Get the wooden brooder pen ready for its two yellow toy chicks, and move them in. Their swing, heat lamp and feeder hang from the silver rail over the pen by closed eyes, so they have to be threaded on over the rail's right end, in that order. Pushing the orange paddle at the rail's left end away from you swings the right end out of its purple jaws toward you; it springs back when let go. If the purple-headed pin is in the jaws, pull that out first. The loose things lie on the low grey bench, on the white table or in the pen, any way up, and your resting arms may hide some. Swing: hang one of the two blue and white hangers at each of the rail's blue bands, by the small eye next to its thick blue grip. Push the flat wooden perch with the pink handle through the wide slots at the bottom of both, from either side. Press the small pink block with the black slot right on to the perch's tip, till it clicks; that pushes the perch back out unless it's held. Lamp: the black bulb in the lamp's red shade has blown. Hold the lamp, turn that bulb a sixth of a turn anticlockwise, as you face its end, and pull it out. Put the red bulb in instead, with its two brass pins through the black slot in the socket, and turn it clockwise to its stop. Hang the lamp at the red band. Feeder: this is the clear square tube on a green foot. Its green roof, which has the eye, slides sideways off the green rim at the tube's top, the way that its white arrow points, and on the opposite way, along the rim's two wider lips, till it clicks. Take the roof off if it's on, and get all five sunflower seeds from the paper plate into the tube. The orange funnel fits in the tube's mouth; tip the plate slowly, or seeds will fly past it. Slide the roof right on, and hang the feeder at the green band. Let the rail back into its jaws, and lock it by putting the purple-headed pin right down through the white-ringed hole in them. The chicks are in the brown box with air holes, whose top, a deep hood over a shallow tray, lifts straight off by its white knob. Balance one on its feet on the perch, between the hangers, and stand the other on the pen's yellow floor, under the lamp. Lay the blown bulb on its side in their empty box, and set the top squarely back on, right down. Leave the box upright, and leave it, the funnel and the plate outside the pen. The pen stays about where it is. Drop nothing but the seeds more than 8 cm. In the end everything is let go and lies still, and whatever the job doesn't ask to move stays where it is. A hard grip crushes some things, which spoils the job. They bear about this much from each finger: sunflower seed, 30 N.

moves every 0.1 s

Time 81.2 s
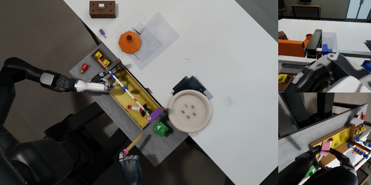C585 R483742206481580557458440568015e503692110 L469749294564531570574498433030e362736298

R481476520508505528490e502517507
R484474520508505528490e501517507
R488473519507506529490e501517507
R492473519507507530490e501518508
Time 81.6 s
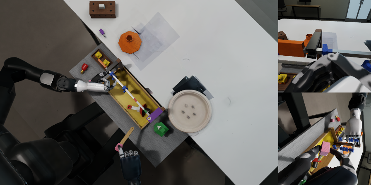C585 R479732214458561568493424564015e503698113 L469749294564531570574498433030e362736298

R496472518508507530490e500518508
R500473517508507531490e500519508
R504475516507507531490e499519508
R508478515506508531490e499519509
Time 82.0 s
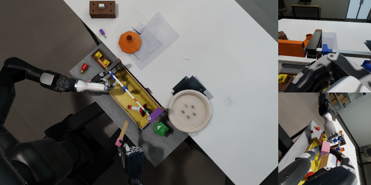C585 R481721221446532578535424555015e503704115 L469749294564531570574498433030e362736298

R511480514506508532490e498519509
R514484513506508532490e498520509
R517488512505509532490e497520509
R519493511504509532490e497520509
